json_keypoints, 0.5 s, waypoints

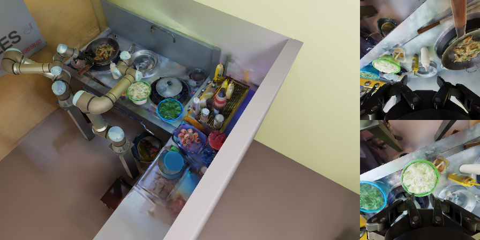R 477 -143 297, 20 -1 -98, 28 96 4, 49. L 368 265 332, 63 -31 -71, 44 90 0, 88. Camera -435 -1386 1998, 41 34 -85, 64 -77 0
{"right": {"points": [453.1, -142.0, 414.6, 466.9, -176.3, 295.4, 486.2, -110.4, 298.5]}, "left": {"points": [292.0, 301.4, 417.2, 391.5, 312.8, 331.9, 344.2, 216.2, 331.7]}}

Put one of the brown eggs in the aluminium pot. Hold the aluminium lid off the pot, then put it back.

{"right": {"points": [439.3, -291.4, 399.7, 436.1, -323.9, 279.3, 477.4, -269.7, 282.9]}, "left": {"points": [317.5, 253.2, 417.0, 410.6, 251.7, 331.0, 372.7, 178.8, 330.4]}}
